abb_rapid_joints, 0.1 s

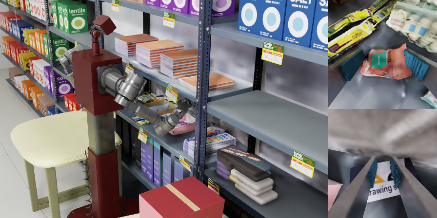R joints 144 -85 35 53 20 -49 -146, 650 -240 64, 71 15 -69, 21 -98 0, 24. L joints 64 79 90 89 15 -82 143, 454 471 20, 50 44 -75, 66 -76 0, 74. Camera -848 -1966 1091, 50 78 -38, 84 -54 0
T_ROB_R: MoveAbsJ [144.5,-85.0,35.4,53.5,19.7,-49.3,-145.8], vmax, fine, tool0;
T_ROB_R: g_MoveTo 24.2;
T_ROB_L: MoveAbsJ [64.3,79.2,89.9,89.1,15.4,-81.8,143.3], vmax, fine, tool0;
T_ROB_L: g_MoveTo 73.8;

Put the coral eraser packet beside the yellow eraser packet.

T_ROB_R: g_MoveTo 23.8;
T_ROB_L: MoveAbsJ [64.5,79.2,89.8,88.9,15.2,-81.2,143.0], vmax, fine, tool0;
T_ROB_L: g_MoveTo 74.0;
